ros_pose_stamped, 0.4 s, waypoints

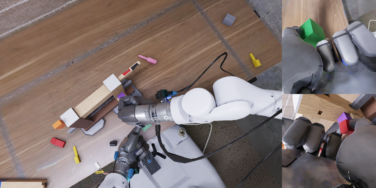R 509 -18 133, 71 -5 -70, -9 -100 -2, 15, tips -20 -152 232, -16 -170 231, -4 -138 138, 19 -142 130, 32 -145 124. L 408 -24 94, 28 -96 -4, -7 2 -100, 38, tips -50 144 230, -49 191 231, -18 138 131, 4 142 127, 22 144 123. Camera 386 2 768, 18 -11 -98, -54 -84 0
right_pose: {position: {x: 0.5093, y: -0.0182, z: 0.1333}, orientation: {x: 0.920, y: -0.046, z: 0.389, w: 0.006}}
right_gripper: {position: 0.0146}
right_thumb: {thumb_x: -0.0197, thumb_y: -0.1518, thumb_z: 0.2317}
right_index: {index_x: -0.0161, index_y: -0.1704, index_z: 0.2313}
right_middle: {middle_x: -0.0040, middle_y: -0.1381, middle_z: 0.1384}
right_ring: {ring_x: 0.0187, ring_y: -0.1419, ring_z: 0.1300}
right_little: {little_x: 0.0325, little_y: -0.1451, little_z: 0.1239}
left_pose: {position: {x: 0.4084, y: -0.0241, z: 0.0943}, orientation: {x: -0.123, y: 0.709, z: -0.690, w: 0.076}}
left_gripper: {position: 0.0381}
left_thumb: {thumb_x: -0.0502, thumb_y: 0.1440, thumb_z: 0.2297}
left_index: {index_x: -0.0490, index_y: 0.1908, index_z: 0.2309}
left_middle: {middle_x: -0.0184, middle_y: 0.1383, middle_z: 0.1306}
left_ring: {ring_x: 0.0043, ring_y: 0.1419, ring_z: 0.1270}
left_little: {little_x: 0.0224, little_y: 0.1445, little_z: 0.1233}

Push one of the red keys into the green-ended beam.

right_pose: {position: {x: 0.5085, y: -0.0176, z: 0.1321}, orientation: {x: 0.920, y: -0.046, z: 0.388, w: 0.006}}
right_gripper: {position: 0.0400}
right_thumb: {thumb_x: -0.0240, thumb_y: -0.1401, thumb_z: 0.2373}
right_index: {index_x: -0.0203, index_y: -0.1820, index_z: 0.2364}
left_pose: {position: {x: 0.4093, y: -0.0237, z: 0.0957}, orientation: {x: -0.124, y: 0.709, z: -0.690, w: 0.077}}
left_gripper: {position: 0.0617}
left_thumb: {thumb_x: -0.0553, thumb_y: 0.1342, thumb_z: 0.2314}
left_index: {index_x: -0.0534, index_y: 0.2016, index_z: 0.2317}
left_little: {little_x: 0.0223, little_y: 0.1447, little_z: 0.1231}
